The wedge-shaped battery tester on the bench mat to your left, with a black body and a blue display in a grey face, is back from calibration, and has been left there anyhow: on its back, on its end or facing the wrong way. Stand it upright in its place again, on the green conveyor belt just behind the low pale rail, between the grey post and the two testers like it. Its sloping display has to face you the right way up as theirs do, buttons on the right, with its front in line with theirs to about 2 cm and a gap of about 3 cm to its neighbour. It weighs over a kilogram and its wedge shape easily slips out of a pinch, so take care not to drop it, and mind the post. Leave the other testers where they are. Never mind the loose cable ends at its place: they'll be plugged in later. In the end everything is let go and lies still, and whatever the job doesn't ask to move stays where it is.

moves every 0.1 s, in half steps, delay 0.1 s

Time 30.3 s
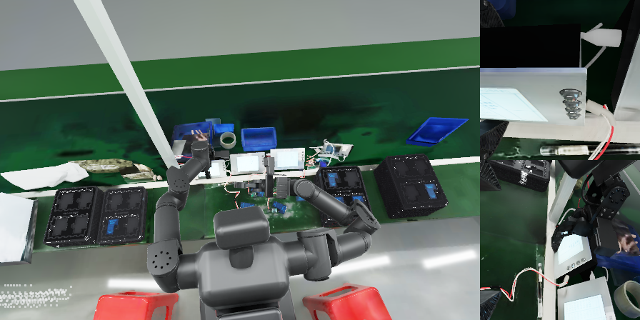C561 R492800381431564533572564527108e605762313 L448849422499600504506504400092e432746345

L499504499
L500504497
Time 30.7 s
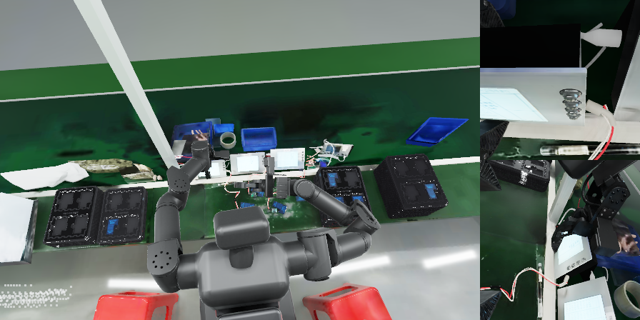C561 R492800381431564533572564527108e605762313 L448849422499600503506503400092e433746345

L499504499500500500517
L499504499500500500517
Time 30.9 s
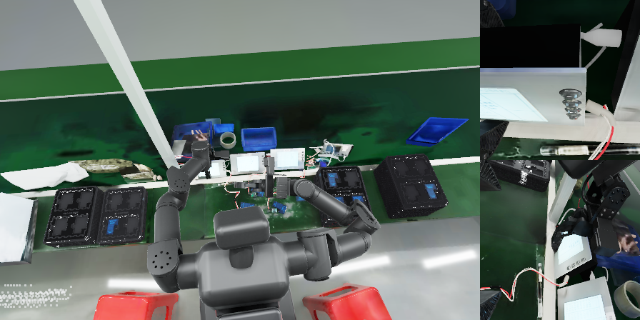C561 R492800381431564533572564527108e605762313 L448849422499600503506503400092e433746345

L500504497500500500515
L504498498501500499508
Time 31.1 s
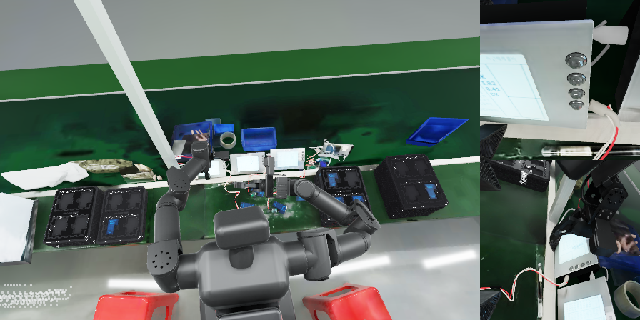C561 R492800381431564533572564527108e605762313 L447850422499600503507503400103e432747345

L503496503
L502494504
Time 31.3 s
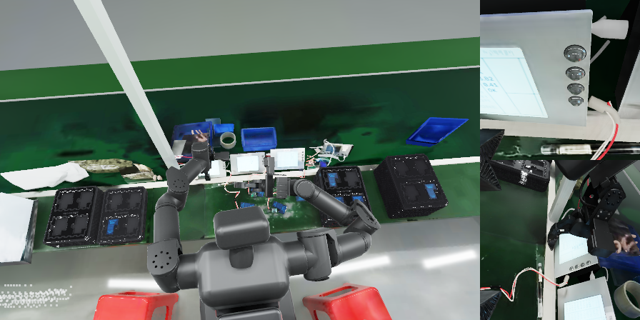C561 R492800381431564533572564527108e605762313 L447850421499600503507503400108e432747345

L504494504
L503496503
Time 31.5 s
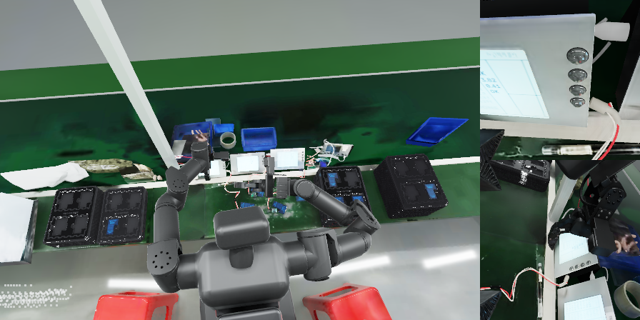C561 R492800381431564533572564527108e605762313 L447850421499600504507504400108e431746345

L503494500
L501492501
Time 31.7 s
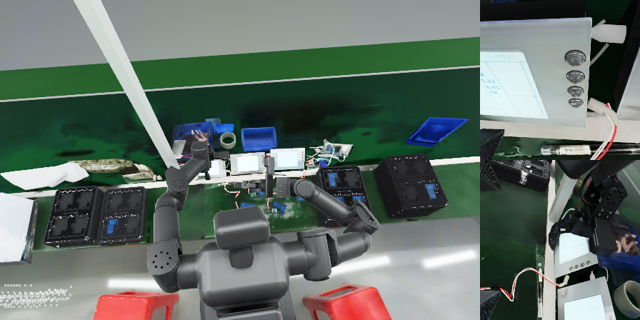C561 R492800381431564533572564527108e605762313 L447850421499600504507504400108e431746345

L499478501
L499468501
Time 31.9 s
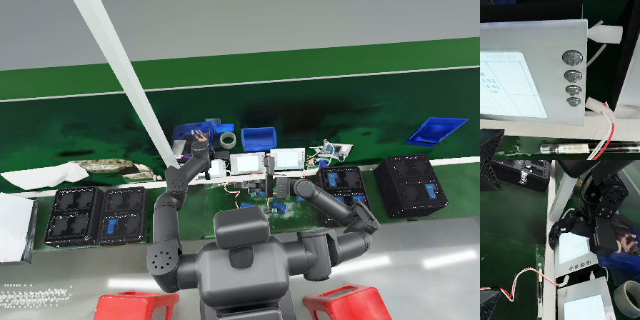C561 R492800381431564533572564527108e605762313 L448849421499600504507504400108e430745345

L497444503
L500428503
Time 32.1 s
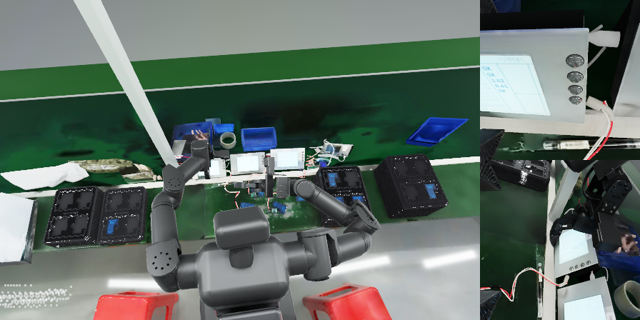C561 R492800381431564533572564527108e605762313 L448845421499600503507504400108e427742346

L499410504
L501400501e452454499
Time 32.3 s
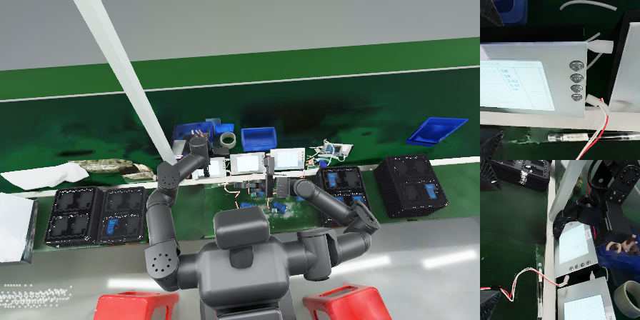C561 R492800381431564533572564527108e605762313 L447837421499600503507503400108e423738346

L502406486507500501500e432456489
L507418469514500499500
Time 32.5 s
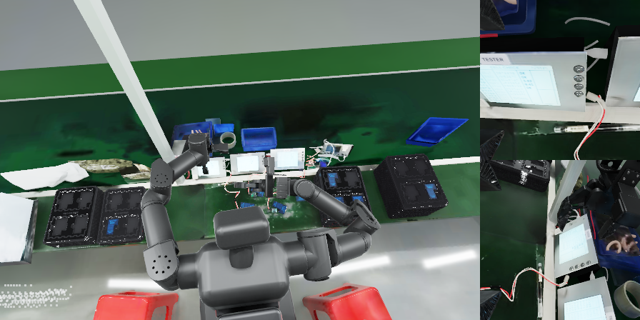C561 R492800381431564533572564527108e605762313 L447828421498600504507504400108e418733346

L508444459514502502500
L507466463513502501500
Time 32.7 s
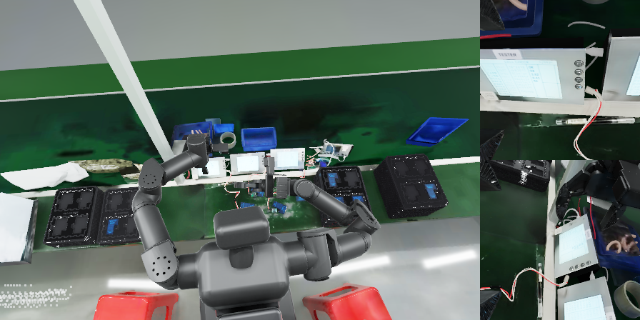C561 R492800381431564533572564527108e605762313 L447821417498600509508509401108e411729344

L507482466510502501500
L500486473507502501500
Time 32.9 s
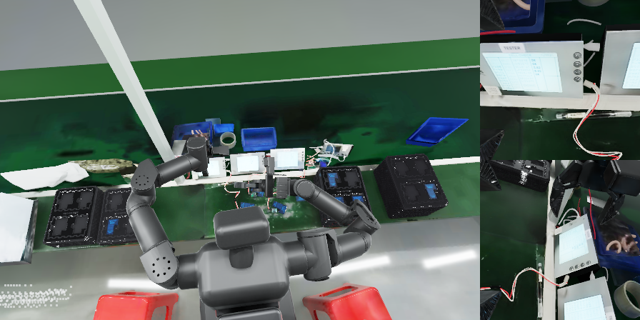C561 R492800381431564533572564527108e605762313 L448818414497599513507514401108e406727342

L502488480507502501500
L499492486
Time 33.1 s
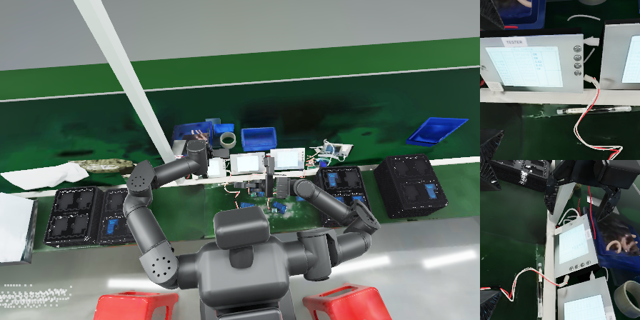C561 R492800381431564533572564527108e605762313 L448817411497599516506516402108e404727341

L502494486
L499494489504500501500
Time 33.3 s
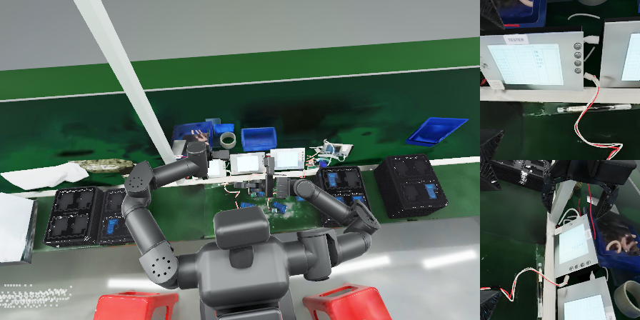C561 R492800381431564533572564527108e605762313 L448816410497598517506517402108e402727340

L499492489
L501494487504500501500
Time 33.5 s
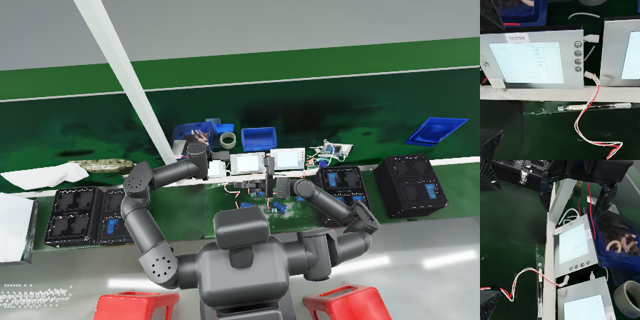C561 R492800381431564533572564527108e605762313 L448816409496598518506519402108e402727340

L501494490
L500496492
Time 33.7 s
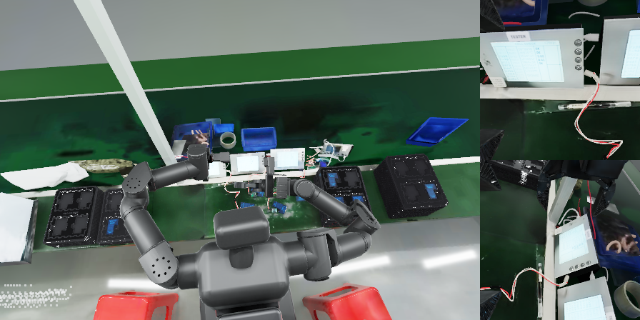C561 R492800381431564533572564527108e605762313 L449815408496598520506520402108e401727340

Le491508495
hold
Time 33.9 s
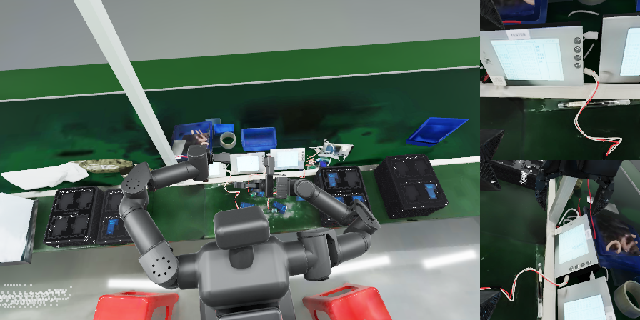C561 R492800381431564533572564527108e605762313 L449815407496598520506520402108e400727339

hold
hold
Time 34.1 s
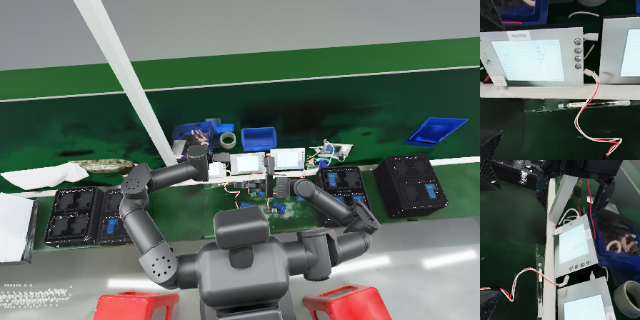C561 R492800381431564533572564527108e605762313 L449814407496598520506520402108e400728339

hold
hold
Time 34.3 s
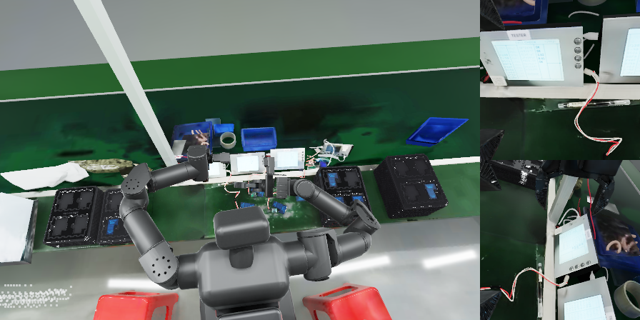C561 R492800381431564533572564527108e605762313 L449814407496598520506520402108e400728339

hold
hold
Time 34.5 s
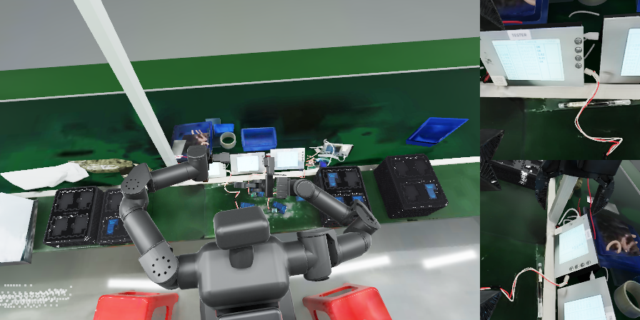C561 R492800381431564533572564527108e605762313 L449815407496598520506520402108e400728339

hold
hold
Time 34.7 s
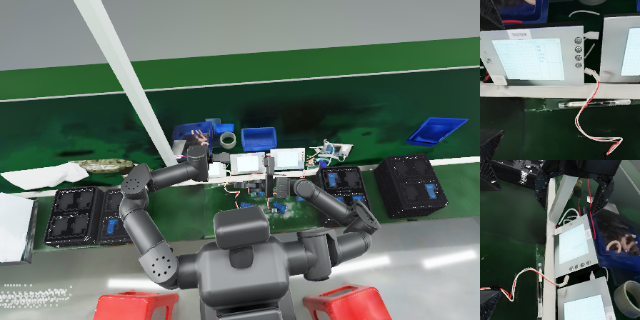C561 R492800381431564533572564527108e605762313 L449815407496598520506520402108e400728339

hold
hold
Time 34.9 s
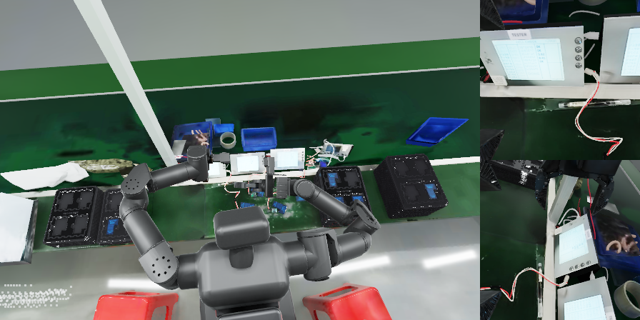C561 R492800381431564533572564527108e605762313 L449815407496598520506520402108e400728339

hold
hold
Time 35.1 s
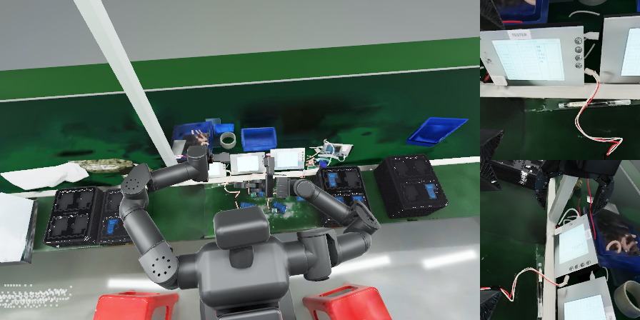C561 R492800381431564533572564527108e605762313 L449815407496598520506520402108e400728339

hold
hold
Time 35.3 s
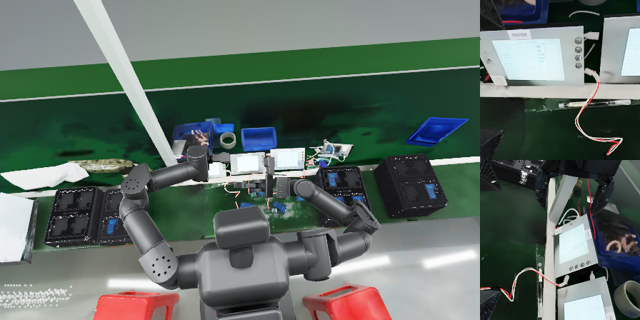C561 R492800381431564533572564527108e605762313 L449815407496598520506520402108e400728339

done
